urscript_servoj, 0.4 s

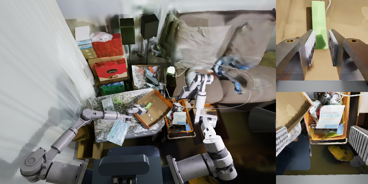R joints -61 81 120 -105 19 141 -3, 449 -409 253, -3 3 -100, 0 -100 -3, 81. L joints 15 107 11 -51 -50 34 -68, 481 -129 56, 37 -41 -84, -66 -74 7, 19. Camera -20 -42 1331, 47 -2 -88, -4 -100 0
servoj([-1.0651, 1.4105, 2.0992, -1.8359, 0.3331, 2.4523, -0.0489]) # right
rq_move(0) # right
servoj([0.2623, 1.8730, 0.1939, -0.8922, -0.8712, 0.5939, -1.1908]) # left
rq_move(194) # left

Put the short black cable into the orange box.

servoj([0.2431, 1.8571, 0.1702, -0.9192, -0.8716, 0.6345, -1.2160]) # left
rq_move(203) # left
